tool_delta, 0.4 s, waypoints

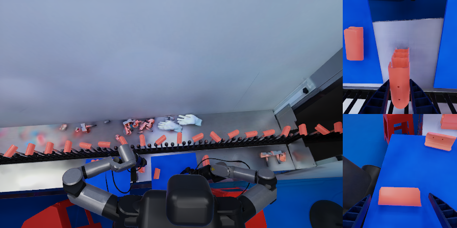R 66 1248 101, -76 61 -24, -26 5 96, 94. L -224 1190 208, 7 100 0, -100 7 -6, 31. Camera 1291, -1 89 45, 100 1 0

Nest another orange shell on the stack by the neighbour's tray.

R495499505500500500501 L500500503500500500490
